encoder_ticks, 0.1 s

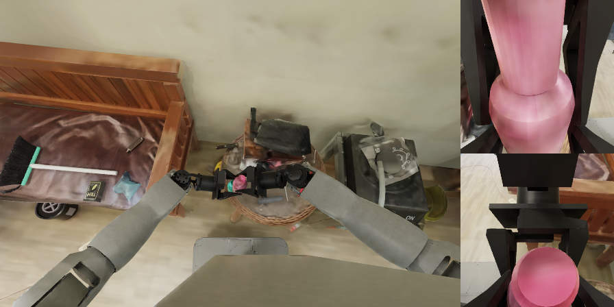R joints -6 -37 52 94 -9 -2 39, 353 27 332, 2 86 -50, 100 -3 0, 51. L joints 1 33 -41 -79 12 -21 54, 351 27 294, -3 -96 -29, -100 3 0, 55. Torso joints -217. Base. Head 0 68. Camera 159 60 1115, 37 0 -93, 0 -100 0
1975,1624,2643,3117,1949,2020,2494,51,2056,2419,1579,1148,2188,1811,2663,55,-217,0,0,2048,2048,2826

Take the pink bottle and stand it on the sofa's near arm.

1976,1626,2643,3113,1950,2027,2494,38,2058,2417,1578,1153,2188,1808,2663,39,-217,0,0,2048,2048,2826
